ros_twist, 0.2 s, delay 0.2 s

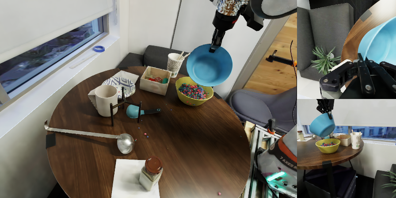R 421 -90 233, 6 -37 -93, -28 88 -37, 4. Camera 307 579 459, 37 -66 -65, -81 -58 12

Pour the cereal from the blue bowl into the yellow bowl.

twist: {linear: {x: 0.015, y: 0.202, z: -0.111}, angular: {x: 0.64, y: 0.43, z: 0.62}}
gripper: {position: 0.000}
